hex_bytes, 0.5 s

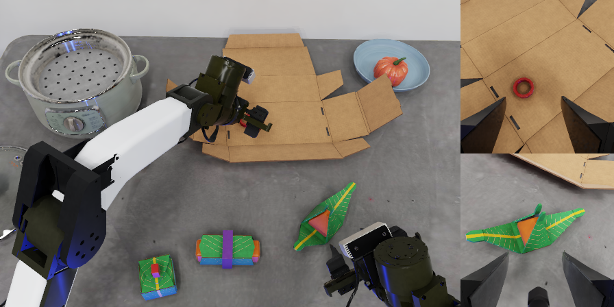R 214 613 244, -19 65 74, 89 -20 40, 56. L 39 601 525, 38 73 57, 83 0 -56, 56. Camera 689, 1 82 57, 100 -1 0

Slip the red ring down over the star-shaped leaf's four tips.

8068008028007FF7FF5EA80876F87F8097EA7EB5D9
